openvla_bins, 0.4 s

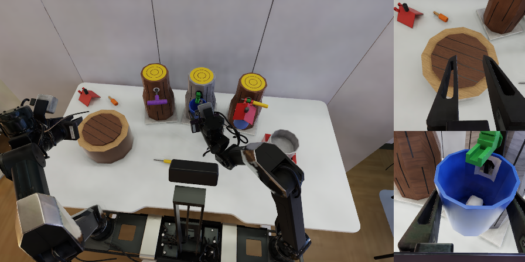R 6 -78 903, -33 -68 65, 94 -30 17, 63. L -370 -36 726, 15 -44 88, 99 12 -11, 28. Camera 865, 3 -55 -83

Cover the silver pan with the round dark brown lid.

128 128 128 128 129 128 58 128 128 128 128 128 128 75
